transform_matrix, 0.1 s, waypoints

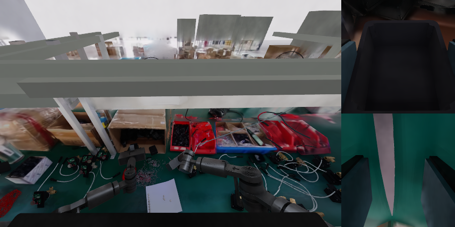R 487 -24 19, 33 26 -91, -62 78 0, 30. L 563 258 76, 84 24 -50, 27 -96 0, 51. Base. Camera 71 -2 787, 78 0 -62, 0 -100 0
right matrix: -0.711 -0.623 0.326 0.487 -0.566 0.782 0.261 -0.024 -0.417 0.001 -0.909 0.019; gripper: 0.030
left matrix: 0.478 0.271 0.836 0.563 0.132 -0.963 0.236 0.258 0.868 -0.003 -0.496 0.076; gripper: 0.051
base: 0.000 0.000 0.000

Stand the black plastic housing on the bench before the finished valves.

right matrix: -0.713 -0.618 0.331 0.487 -0.562 0.786 0.257 -0.024 -0.419 -0.002 -0.908 0.026
left matrix: 0.480 0.266 0.836 0.554 0.130 -0.964 0.232 0.255 0.868 -0.003 -0.497 0.082; gripper: 0.038
